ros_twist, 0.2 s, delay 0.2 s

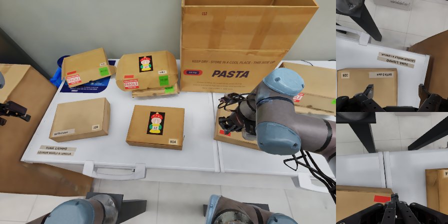R 331 -207 168, 1 14 -99, 10 99 14, 0. L 302 610 255, 1 -1 -100, -20 98 -1, 87. Camera 79 -4 750, 49 6 -87, 6 -100 -4

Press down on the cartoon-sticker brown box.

right_twist: {linear: {x: 0.001, y: 0.050, z: -0.037}, angular: {x: -0.02, y: -0.01, z: 0.04}}
right_gripper: {position: 0.000}
left_twist: {linear: {x: 0.000, y: 0.000, z: 0.000}, angular: {x: 0.00, y: 0.00, z: 0.00}}
left_gripper: {position: 0.088}
